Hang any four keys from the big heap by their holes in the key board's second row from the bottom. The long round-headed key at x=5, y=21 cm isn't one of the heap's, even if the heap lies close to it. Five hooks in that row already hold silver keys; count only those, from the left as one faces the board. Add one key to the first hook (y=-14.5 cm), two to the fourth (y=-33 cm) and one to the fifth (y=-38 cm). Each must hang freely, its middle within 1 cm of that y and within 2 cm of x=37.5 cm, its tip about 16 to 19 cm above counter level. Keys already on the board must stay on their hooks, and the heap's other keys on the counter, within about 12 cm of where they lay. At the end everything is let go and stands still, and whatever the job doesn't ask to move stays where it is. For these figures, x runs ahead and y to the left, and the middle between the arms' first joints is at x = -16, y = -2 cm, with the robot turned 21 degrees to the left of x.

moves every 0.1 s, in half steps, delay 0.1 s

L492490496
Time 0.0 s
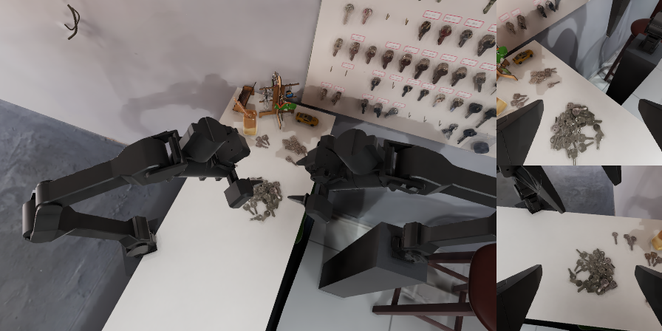C563 R521656321427565522529500596086 L499654330572564527535500406086

L472460486501500496500
L444424474503500491500
L415402464505500488500
L393398458505500488500
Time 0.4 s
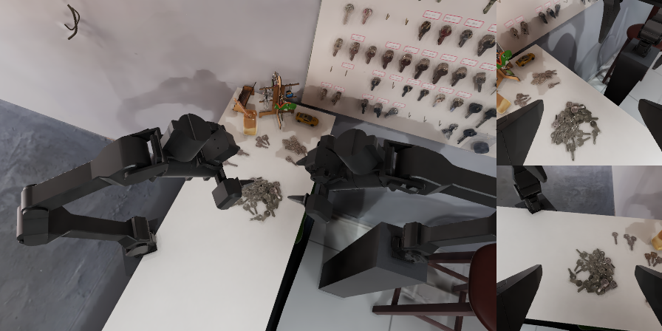C563 R521656321427565522529500596086 L486640324575560528534500406086

L377406457505500488500
L378424459505500488500
L395446466503498489500
L433468479502498493500
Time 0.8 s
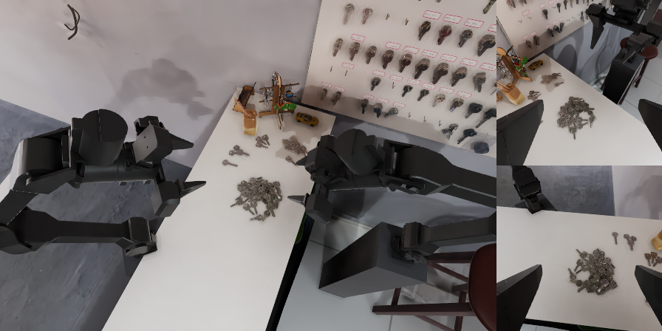C563 R521656321427565522529500596086 L466626317579553529534500406086

L470488493
L491496499
hold
hold
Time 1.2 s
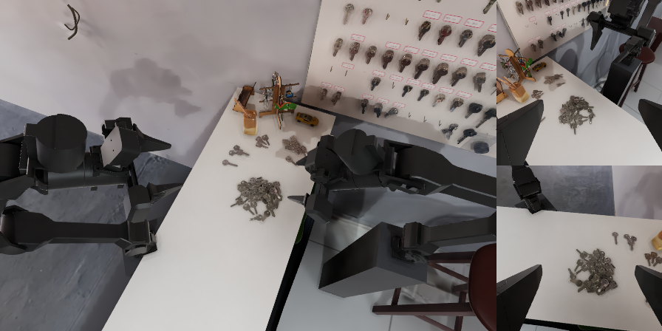C563 R521656321427565522529500596086 L461624316581551530535499406086

hold
R494508502497502499500
R475528508494508494500
R452556513488518487500
R435586519484526482500
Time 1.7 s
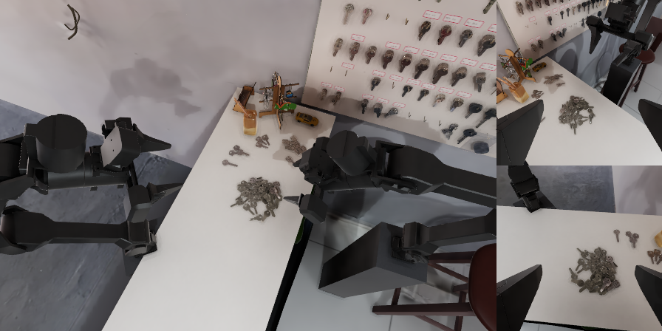C563 R516661322432569523534503594086 L461624316581551530535499406086

R426610517481532479500
R425630513483534478500
R429644508486536477500
R439650505489538478500
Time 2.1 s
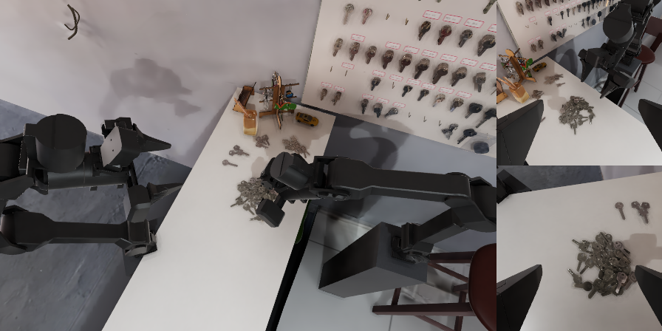C563 R501691325453583529559505581086 L461624316581551530535499406086

R453644498494536481500
R468626498497530484500
R480600496498522488500
R489560497500512494500
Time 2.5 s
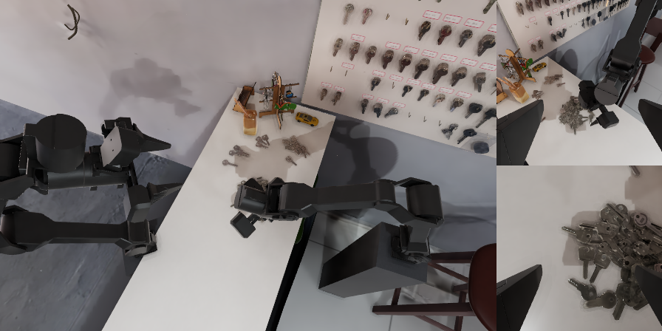C563 R495713324467588534573500569086 L461624316581551530535499406086

R496522499
R497504499
hold
hold
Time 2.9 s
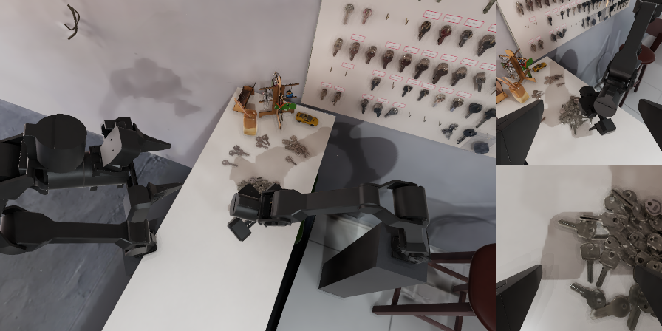C563 R495716324469588536574499567086 L461624316581551530535499406086

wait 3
R500504500499500498460
R501506504500500500460
R501506502500500500460
R501508502500500500466
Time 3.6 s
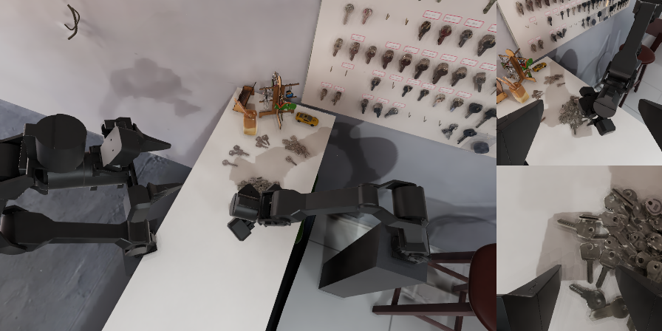C563 R495717324469588536574499567028 L461624316581551530535499406086

R499506503500500500487
R501508502500500500494
R501506502500500500505
R501506502
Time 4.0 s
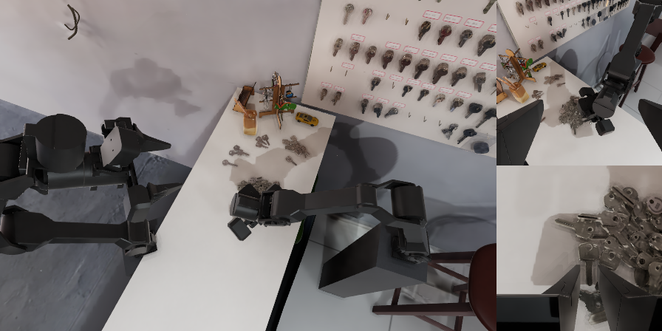C563 R495718325469588536575499567016 L461624316581551530535499406086

R499506503
R501508502
R501508502
R500506500
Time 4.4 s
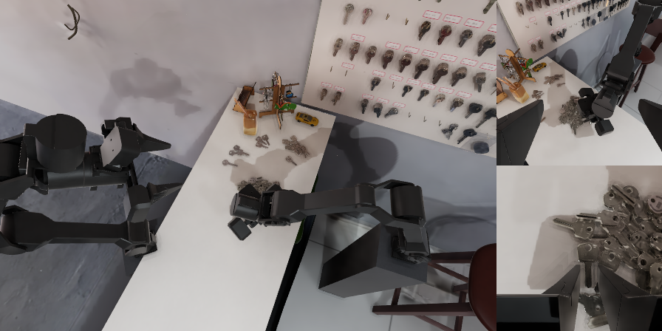C563 R495720325469588536575499567016 L461624316581551530535499406086

R500506500
R500506500
R500506500
R500506500
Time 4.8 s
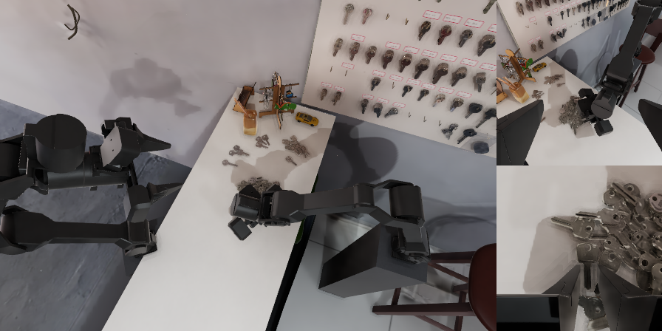C563 R495721325469588536575499567016 L461624316581551530535499406086

R502506499
R500506500
R500506500
R500506500
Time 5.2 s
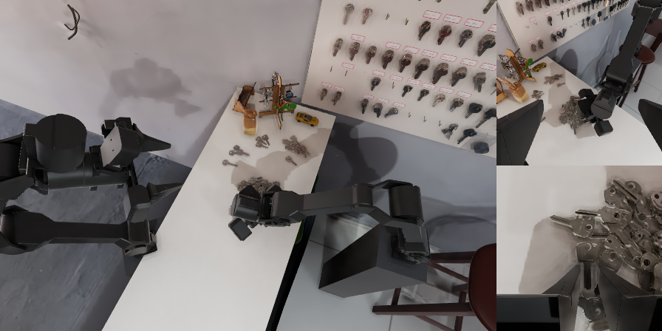C563 R495722325469588536575499567016 L461624316581551530535499406086

R500506500
R502508499
R500500500
R500500500
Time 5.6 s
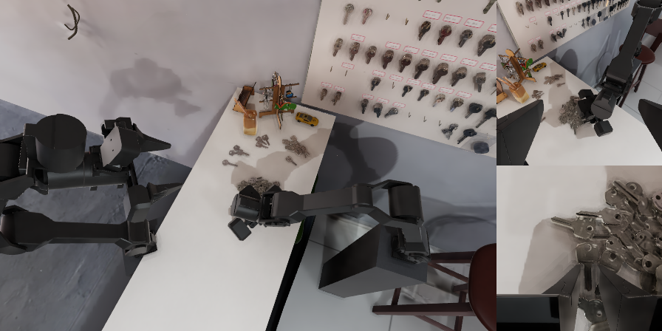C563 R495722325468588536575500567016 L461624316581551530535499406086

hold
hold
R500502500500500500485
R499502498500500500485
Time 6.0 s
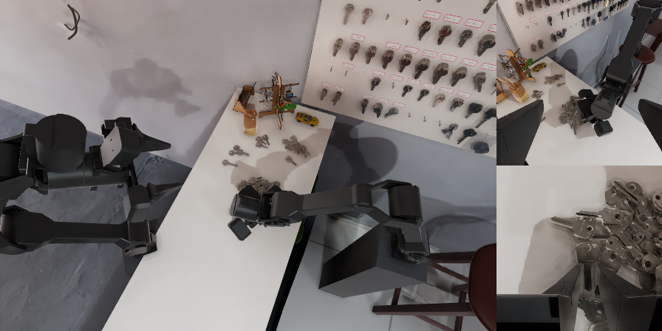C563 R495721325468588536575499567002 L461624316581551530535499406086

hold
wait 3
R502498499
R503494501
R500482500
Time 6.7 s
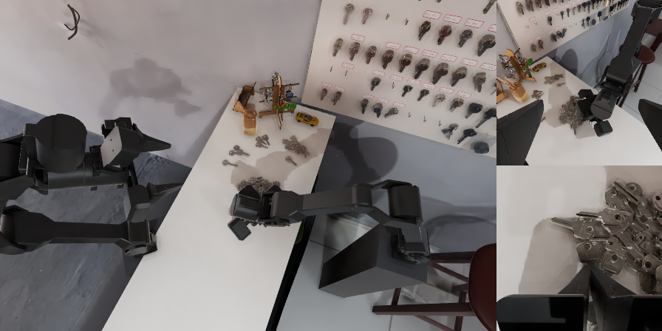C563 R495721325469588536575499567000 L461624316581551530535499406086

R499476498
R497464499
R496458501
R496472501
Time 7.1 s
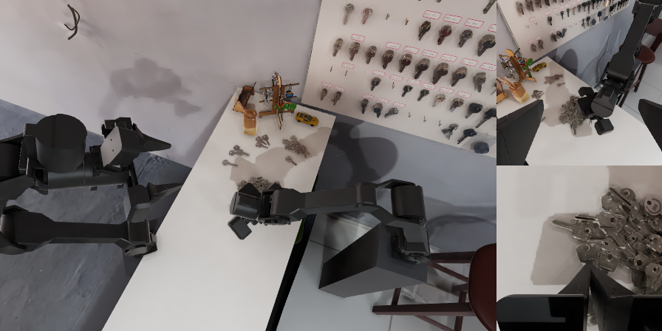C563 R495716325469588536575499567000 L461624316581551530535499406086

R497488499
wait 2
R498496501
R496496501
R498496501
hold
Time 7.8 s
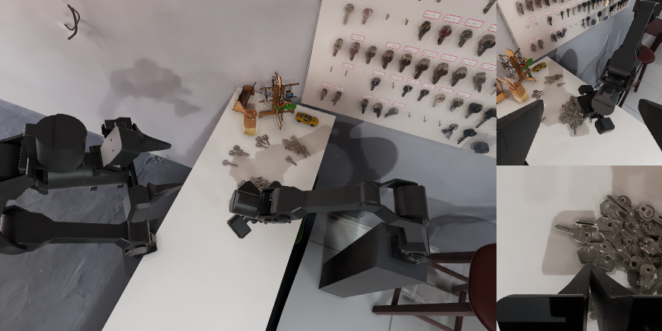C563 R495715325469588536575499567000 L461624316581551530535499406086

hold
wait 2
R498498501501500502515
R500502500500500500515
R500500500500500500513
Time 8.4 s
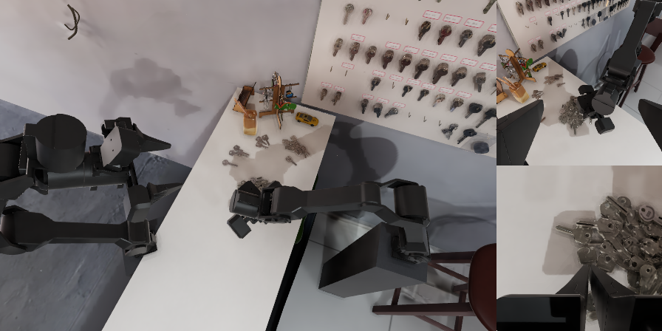C563 R495715325469588536575499567018 L461624316581551530535499406086

hold
hold
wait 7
R500504500500496500500
R500508500500492500500
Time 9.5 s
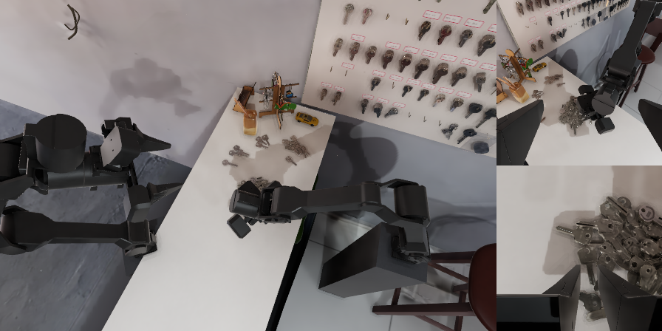C563 R495715325468588536574499567015 L461624316581551530535499406086

R502510499500490500500
R500508500500492500500
R500508500499492498500
R500510500500492500500
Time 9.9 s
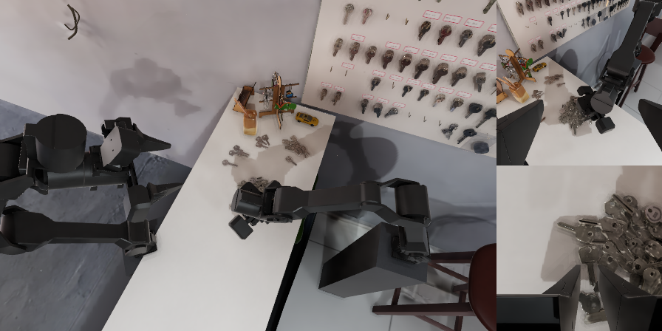C563 R495716325466588534570499571015 L461624316581551530535499406086

R501506502
R501506502500494500500
R500506500500492500500
R503510501499490498500
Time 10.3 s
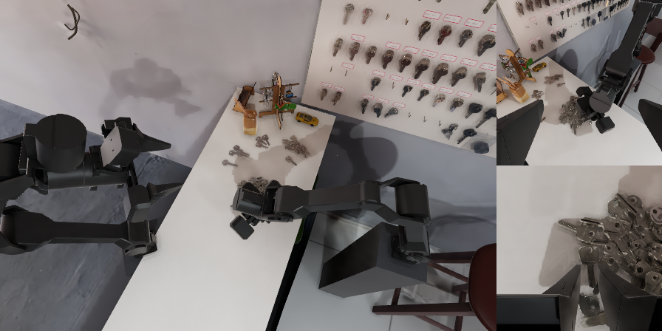C563 R495718326464588531566500575015 L461624316581551530535499406086

R502510499499490498500
R500508500500492500500
R502510499500492500500
R500506500
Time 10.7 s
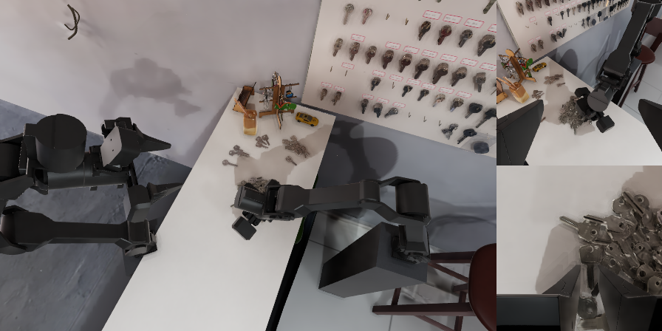C563 R495720326463588529561500579015 L461624316581551530535499406086

hold
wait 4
R500502500
R502506499
R499506498
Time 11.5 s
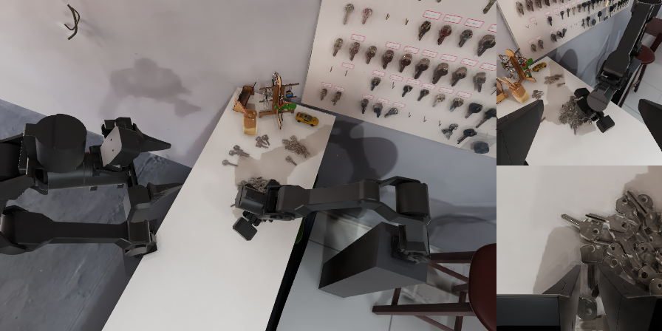C563 R495720326463588529561500579015 L461624316581551530535499406086

R500506500
R500504500
R500506500
R500506500
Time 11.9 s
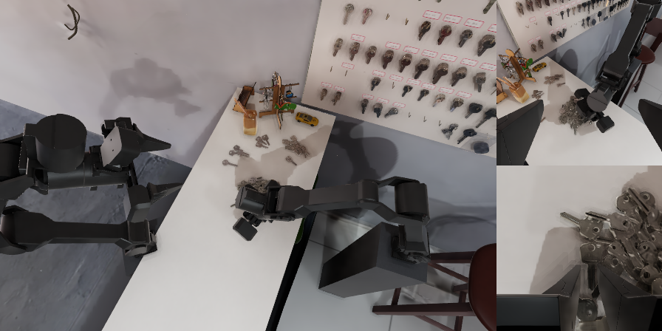C563 R495721326463588529561500579015 L461624316581551530535499406086

R500504500
R500504500
R500504500
R500506500
